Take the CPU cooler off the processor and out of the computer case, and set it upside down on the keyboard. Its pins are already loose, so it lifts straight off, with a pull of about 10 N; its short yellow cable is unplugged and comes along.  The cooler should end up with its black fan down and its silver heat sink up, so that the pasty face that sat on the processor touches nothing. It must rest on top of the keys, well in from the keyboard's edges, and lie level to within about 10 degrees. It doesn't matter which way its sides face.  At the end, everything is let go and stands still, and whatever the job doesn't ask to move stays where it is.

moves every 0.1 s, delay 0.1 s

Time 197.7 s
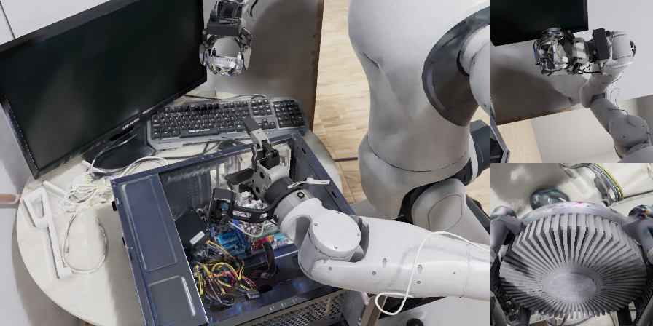C545 R481664489490588454402499520097e536624578 L489648411444486581517402495118e602649341

R500526529513501497490
R501527528512501497490
R501516517507500498490
R501518516507500498490e498487501
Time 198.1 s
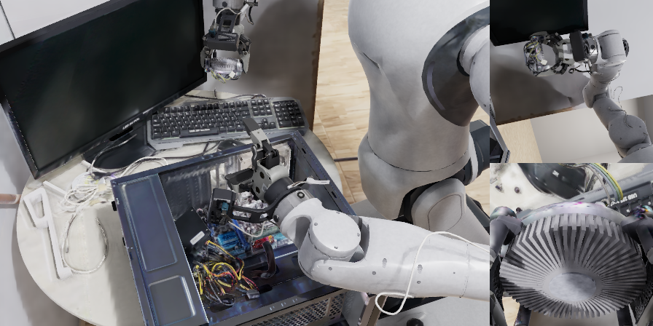C545 R481673499493595468402499520097e537620579 L489648411444486581517402495118e602649341

R500525522510500498490e496482501
R501531527513500497490
R502519517508500497490
R501521514507501498490
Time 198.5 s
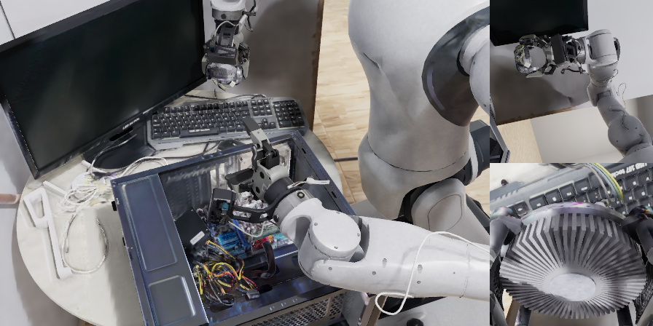C545 R481682507495598480402499520097e535614579 L489648411444486581517402495118e602649341

R499528516508501498490
R502531518509500497490
R501522515507500498490
R501518511506500498490e485477491
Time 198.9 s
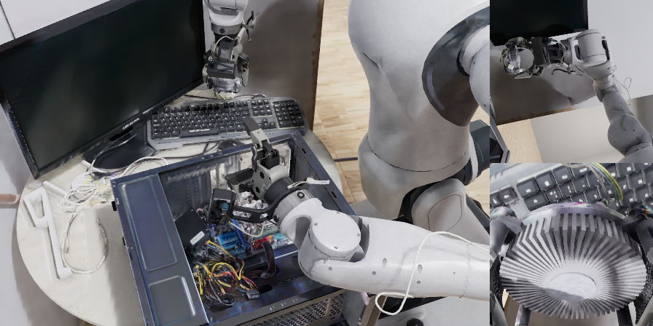C545 R481692512497599489402499520097e531607578 L489648411444486581517402495118e602649341

R500517509505500499490e484478490
R500516510505499499490
R500513509504500499490
R500510507504501499490
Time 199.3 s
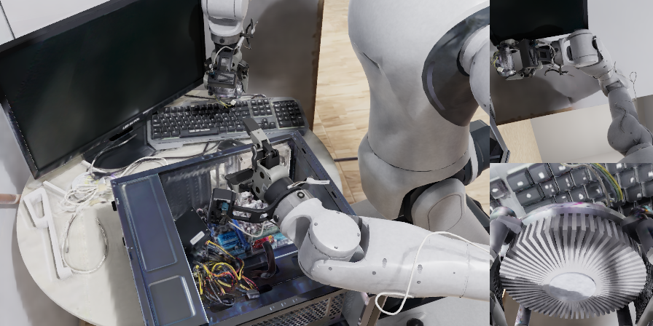C545 R482699515499600495402500520097e525600574 L489648411444486581517402495118e602649341

R499508505
R499507504
R498506504502500500490
R498506504
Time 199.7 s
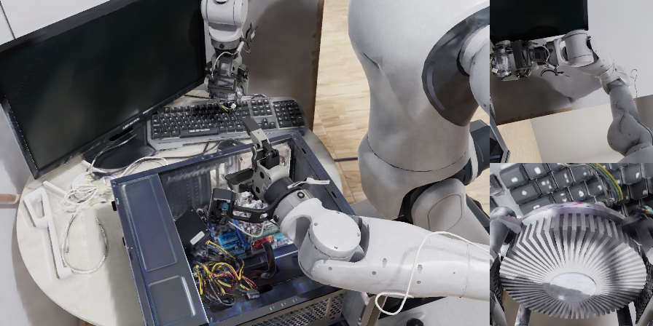C545 R482702516500600497402500520097e523599573 L489648411444486581517402495118e602649341

R499506504502500500490
R499504503
R498501502
R498500501
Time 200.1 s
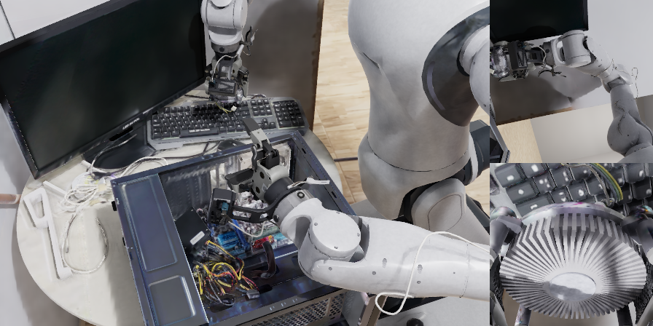C545 R482704517500600499402500520097e521598571 L489648411444486581517402495118e602649341

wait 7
R499511501
R498521501501500500490
R501523502
R501519502
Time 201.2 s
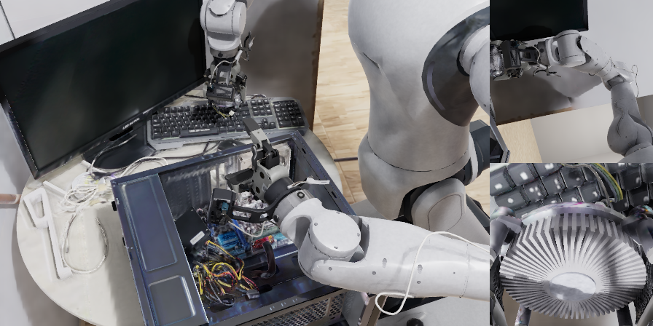C545 R480709517499600500402499521097e518597569 L489648411444486581517402495118e602649341

R501515502
R500512501
R501509500
R500508500501500500490
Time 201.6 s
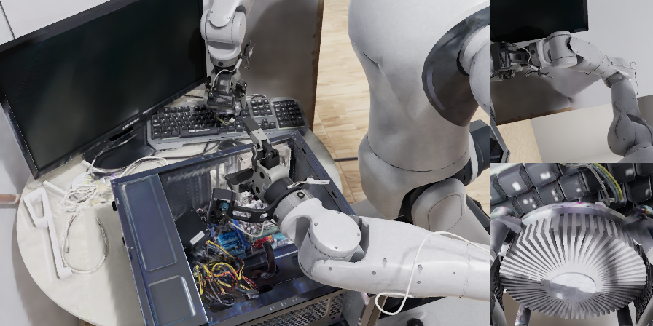C545 R480714517500600500402500520097e514598566 L489648411444486581517402495118e602649341

R500507500
R500504500
R501504500
R500506500
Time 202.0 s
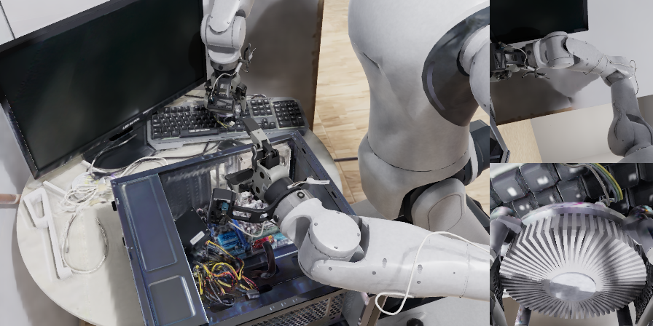C545 R480717518499600501402499520097e512598565 L489648411444486581517402495118e602649341

R501506500
R500503501
hold
hold
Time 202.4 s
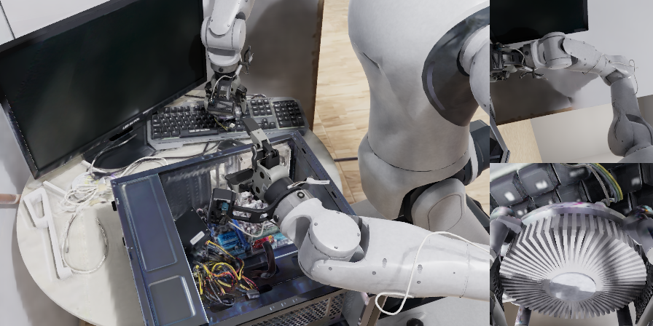C545 R480718518500600501402499521097e511599564 L489648411444486581517402495118e602649341

hold
R501500499500499500522
R500500499500500500522
R501500499500500500518
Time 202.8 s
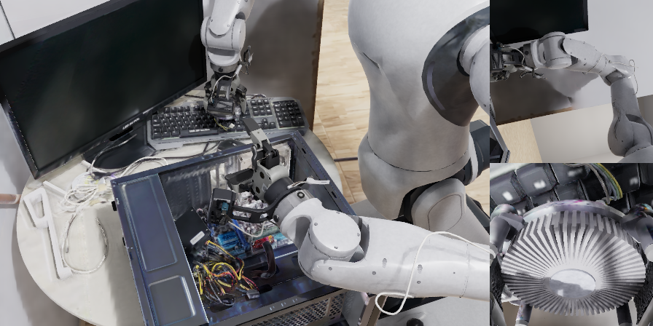C545 R480718518499600501402499520106e511599564 L489648411444486581517402495118e602649341

hold
hold
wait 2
R500483501
R500467500
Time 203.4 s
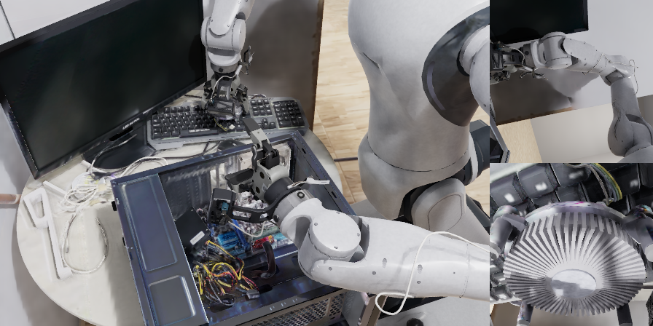C545 R481717518500600502402499520117e512598565 L489648411444486581517402495118e602649341

R496455493
R496452489
R495459488
R495467489
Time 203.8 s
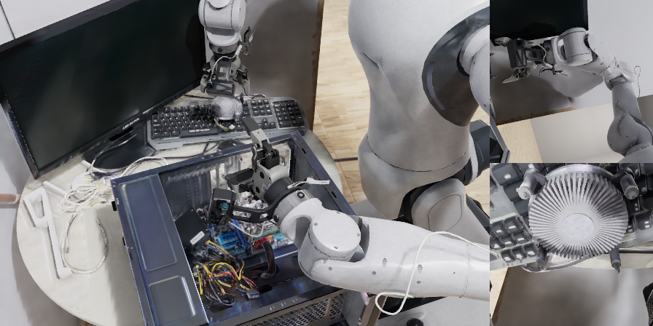C545 R481701516500600502402500520117e519595569 L489648411444486581517402495118e602649341

R496482493
R497493496
hold
hold
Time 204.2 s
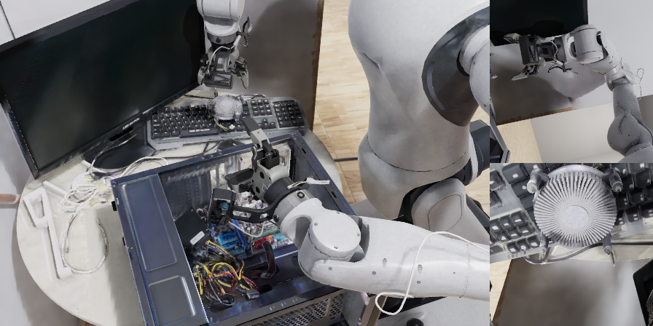C545 R480695514499600501402499520117e520594570 L489648411444486581517402495118e602649341

hold
hold
hold
hold
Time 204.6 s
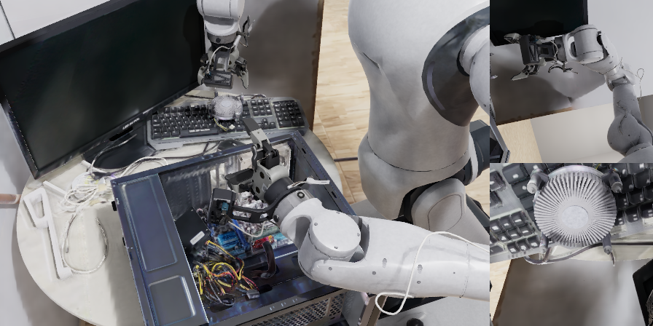C545 R480695514499600501402499520117e520594570 L489648411444486581517402495118e602649341

hold
hold
hold
hold
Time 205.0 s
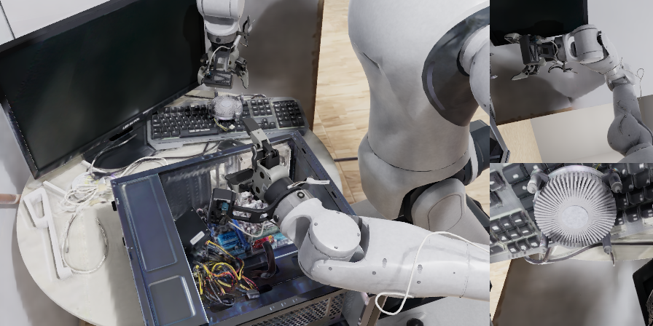C545 R480695514499600501402499520117e520594570 L489648411444486581517402495118e602649341

hold
hold
hold
hold
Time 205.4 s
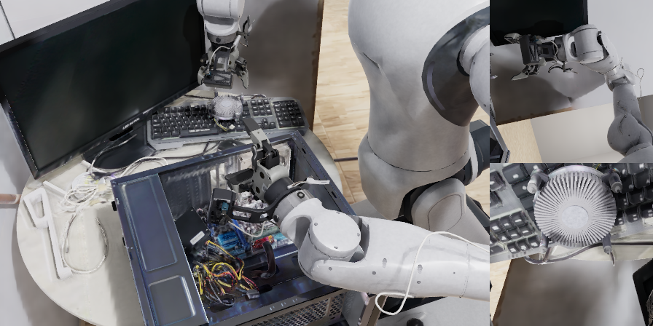C545 R480695514499600501402499520117e520594570 L489648411444486581517402495118e602649341

done
